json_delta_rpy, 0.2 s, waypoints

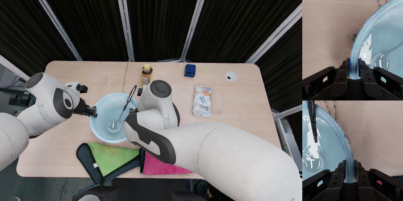R 431 39 144, -2 24 -97, -1 -97 -24, 15. L 433 280 131, -5 -27 -96, 0 -96 27, 15. Camera 215 -20 912, 37 2 -93, 6 -100 1

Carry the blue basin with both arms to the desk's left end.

{"right": {"position": {"x": 5.4, "y": 59.2, "z": 7.2}, "rotation": {"roll": 1.1, "pitch": -1.0, "yaw": -0.4}, "grip": 0.00}, "left": {"position": {"x": 6.9, "y": 57.5, "z": 19.1}, "rotation": {"roll": 0.9, "pitch": -2.4, "yaw": 0.4}, "grip": 0.00}}
